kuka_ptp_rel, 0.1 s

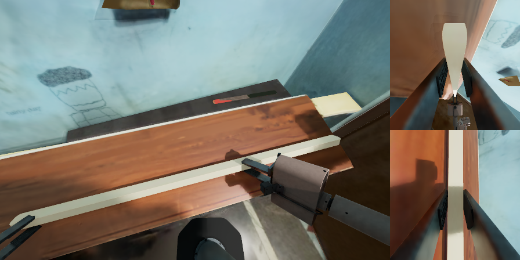R joints -37 76 -18 -112 -11 61 10, 354 -40 57, 58 61 -54, 59 15 80, 22. L joints -129 -53 -53 -92 47 139 63, 209 533 59, 78 -38 -50, 58 15 80, 22. Camera 214 134 524, 50 -3 -87, -2 -100 2

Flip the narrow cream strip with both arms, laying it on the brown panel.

R: PTP_REL {A1 -0.36, A2 -0.37, A3 0.50, A4 -0.02, A5 0.01, A6 -0.34, A7 -0.54}
R: GRIP(0.0)
L: PTP_REL {A1 -0.18, A2 0.72, A3 -0.81, A4 0.19, A5 1.31, A6 -0.55, A7 0.97}
L: GRIP(0.0)
